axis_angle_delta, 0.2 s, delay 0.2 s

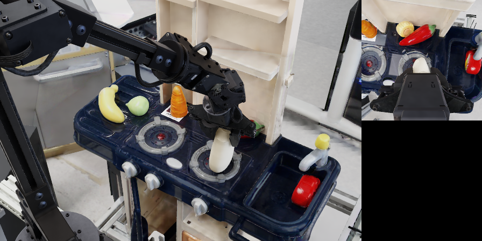R 287 -48 83, 42 8 -90, 19 -98 0, 27. Camera -167 -299 550, 61 45 -65, 59 -81 0

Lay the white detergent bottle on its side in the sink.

position: -0.1 -1.0 1.7; rotation: -0.59 0.45 0.67 21.9; gripper: 0.0
